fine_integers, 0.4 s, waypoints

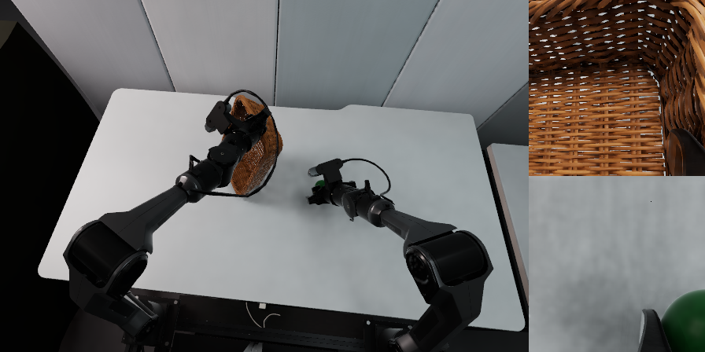R 398 -118 59, 51 25 -83, 44 -90 0, 41. L 471 74 271, 84 -27 -47, 27 -55 79, 12. Camera 14 16 886, 44 5 -90, 10 -99 0
39827,-11812,5857,-28051,-6526,-8669,4119,47124,7424,27085,20547,8801,10140,1198

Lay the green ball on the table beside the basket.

33168,-3660,5572,-26640,-9608,-8044,2018,47112,7425,26783,20686,8827,9901,0
